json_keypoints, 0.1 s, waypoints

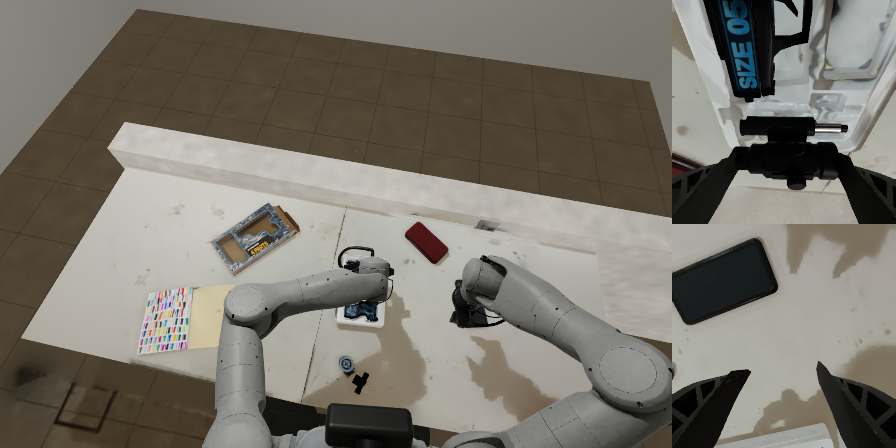R 379 -281 150, 0 0 -100, -96 27 0, 60. L 521 -26 87, 50 0 -86, 0 100 1, 76. Camera 77 49 1173, 48 3 -88, 8 -100 1
{"right": {"points": [378.9, -281.4, 270.0, 417.1, -291.5, 149.9, 340.3, -270.4, 150.1]}, "left": {"points": [460.5, -26.1, 190.5, 520.9, 22.1, 87.0, 520.6, -73.5, 86.5]}}

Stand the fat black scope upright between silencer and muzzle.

{"right": {"points": [378.9, -280.2, 270.4, 417.1, -290.8, 150.2, 339.8, -269.6, 150.5]}, "left": {"points": [459.7, -27.1, 154.5, 519.4, 0.6, 50.4, 519.2, -54.3, 50.2]}}
